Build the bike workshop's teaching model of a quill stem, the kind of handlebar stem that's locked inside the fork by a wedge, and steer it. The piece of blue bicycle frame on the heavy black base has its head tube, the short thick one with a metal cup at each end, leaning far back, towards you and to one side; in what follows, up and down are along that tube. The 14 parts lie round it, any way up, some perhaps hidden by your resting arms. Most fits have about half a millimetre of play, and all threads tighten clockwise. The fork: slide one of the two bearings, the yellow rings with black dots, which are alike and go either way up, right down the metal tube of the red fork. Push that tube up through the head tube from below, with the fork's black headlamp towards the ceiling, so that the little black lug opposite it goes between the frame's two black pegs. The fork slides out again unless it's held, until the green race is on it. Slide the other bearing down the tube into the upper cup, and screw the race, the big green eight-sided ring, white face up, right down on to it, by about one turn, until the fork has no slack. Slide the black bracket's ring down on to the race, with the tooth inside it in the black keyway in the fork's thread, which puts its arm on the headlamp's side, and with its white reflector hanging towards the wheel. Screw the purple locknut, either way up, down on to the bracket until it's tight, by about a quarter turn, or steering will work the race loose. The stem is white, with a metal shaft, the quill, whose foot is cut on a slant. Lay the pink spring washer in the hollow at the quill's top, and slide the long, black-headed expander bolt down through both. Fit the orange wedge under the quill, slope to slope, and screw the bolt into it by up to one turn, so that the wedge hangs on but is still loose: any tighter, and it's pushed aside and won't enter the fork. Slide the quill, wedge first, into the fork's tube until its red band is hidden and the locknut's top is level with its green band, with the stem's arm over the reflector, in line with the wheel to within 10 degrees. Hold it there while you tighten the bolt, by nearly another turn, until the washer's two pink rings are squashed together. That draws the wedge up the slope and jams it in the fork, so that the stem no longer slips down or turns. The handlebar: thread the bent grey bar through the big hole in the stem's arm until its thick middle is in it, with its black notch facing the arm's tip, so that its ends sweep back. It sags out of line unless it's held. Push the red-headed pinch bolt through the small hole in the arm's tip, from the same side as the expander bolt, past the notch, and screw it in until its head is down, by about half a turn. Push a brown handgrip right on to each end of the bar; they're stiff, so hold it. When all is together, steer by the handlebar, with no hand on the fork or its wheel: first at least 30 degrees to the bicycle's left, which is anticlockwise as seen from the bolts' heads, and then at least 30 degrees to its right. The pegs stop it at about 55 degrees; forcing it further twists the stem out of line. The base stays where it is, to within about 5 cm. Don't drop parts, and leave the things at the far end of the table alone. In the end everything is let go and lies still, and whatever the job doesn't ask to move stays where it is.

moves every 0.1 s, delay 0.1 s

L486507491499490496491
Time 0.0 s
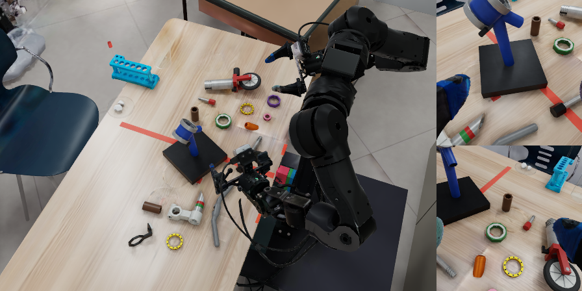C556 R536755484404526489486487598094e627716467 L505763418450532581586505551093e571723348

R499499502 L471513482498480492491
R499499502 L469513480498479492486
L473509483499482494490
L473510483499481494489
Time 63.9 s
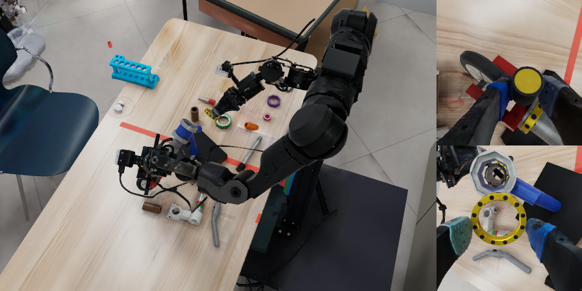C556 R495759450422552466513567574046e588744463 L447784424465582545518458589022e514731377

L503496502
L503496503
L502497502
hold
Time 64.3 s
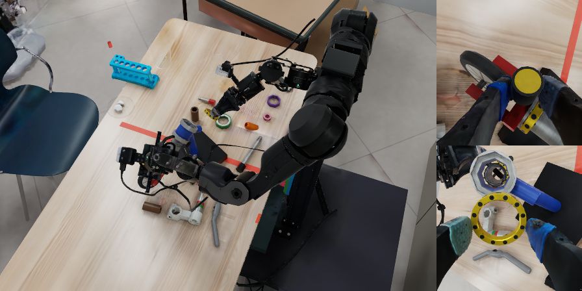C556 R495759450422552466513567574046e588744463 L448782425465582545518458589022e514731377

hold
hold
L502498501
L504496503
L503496503
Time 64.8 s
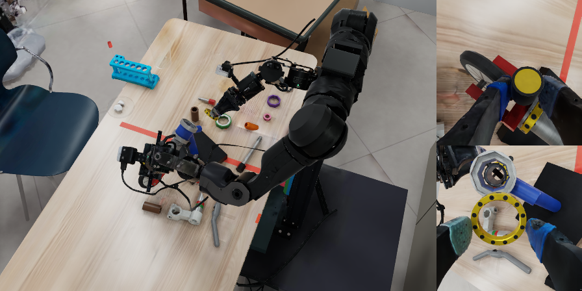C556 R495759450422552466513567574046e588744463 L449782425465582545517458589022e514731377

L503496503
L503496503
L503496503
L504495504
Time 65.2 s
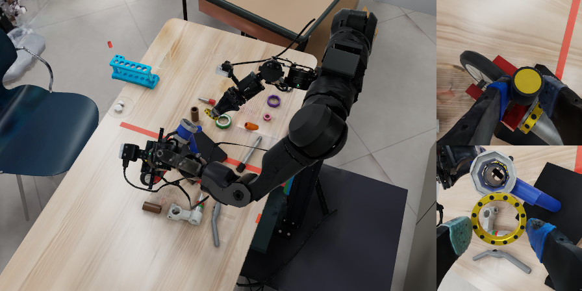C556 R495759450422552466513567574046e588744463 L450780426465582545517458589022e515732376

L504495503
L503495503
L503496503
L504496503
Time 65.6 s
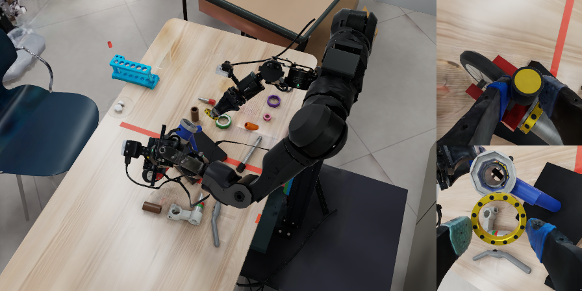C556 R495759450422552466513567574046e588744463 L452778428465582545517458589022e516732375

L504496503
L504496503
L504495504
L503495504
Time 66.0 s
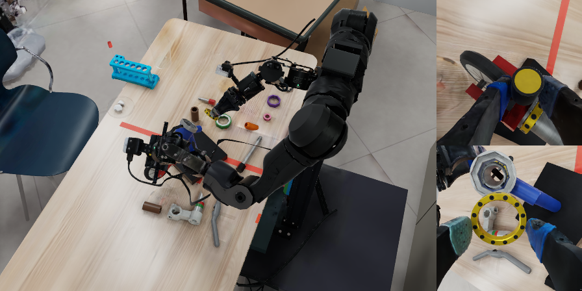C556 R495759450422552466513567574046e588744463 L453777429465582545517458589022e516733375

L504496504
L505496504
L504496503
L503496503
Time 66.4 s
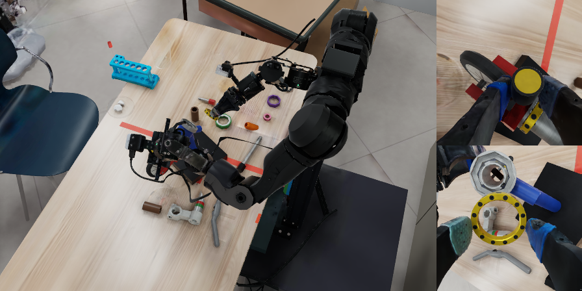C556 R495759450422552466513567574046e588744463 L455775430465582546517458589022e517733375

L504496503
L504496504
L504496504
L505496504
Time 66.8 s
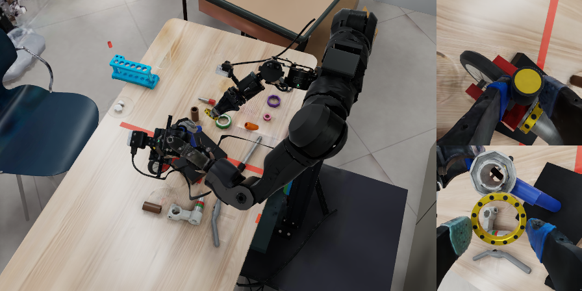C556 R495759450422552466513567574046e588744463 L456773432465582545517458589022e517733375

L505496504
L504496504
L504496504
L504496503
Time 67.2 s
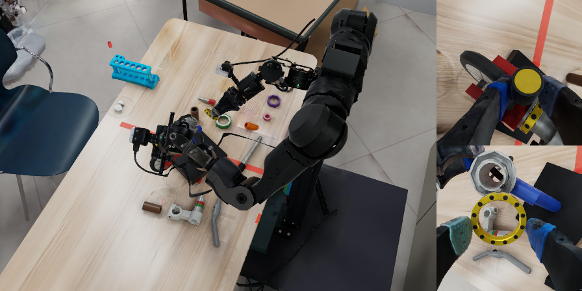C556 R495759450422552466513567574046e588744463 L458772433465582545517458589022e517733375

L504497503e504504506
L504497503e504505507
L503496505
L504495506
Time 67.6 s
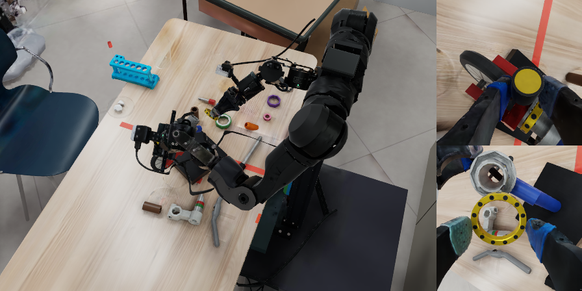C556 R495759450422552466513567574046e588744463 L459770433464582545518459589022e518734376

L504495505
L504495505
L503495505
L504495505
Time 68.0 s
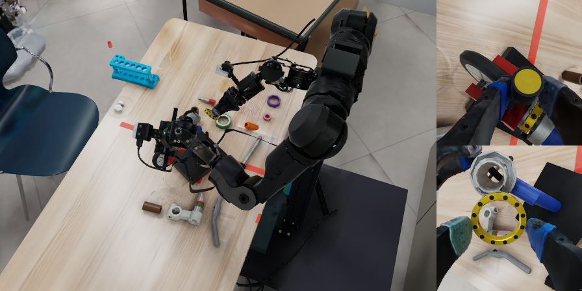C556 R495759450422552466513567574046e588744463 L460769434464582545517459589022e519735376

L503496504e503504508
L500500500
L500500500500500500490
hold
